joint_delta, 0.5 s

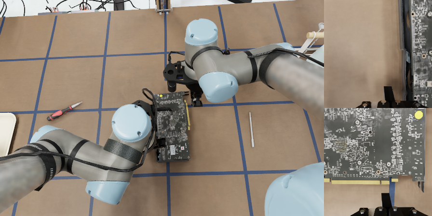R joints 104 -61 97 -120 -90 -78, 546 -102 45, -12 0 -99, 99 3 -12, 1. L joints -114 -104 -125 -35 93 -25, 393 61 46, 12 0 -99, 2 -100 0, 0. Camera 180 -19 810, 42 3 -91, -2 -100 -5

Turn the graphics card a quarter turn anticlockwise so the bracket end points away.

R486430459608498489567 L514603543354499514562
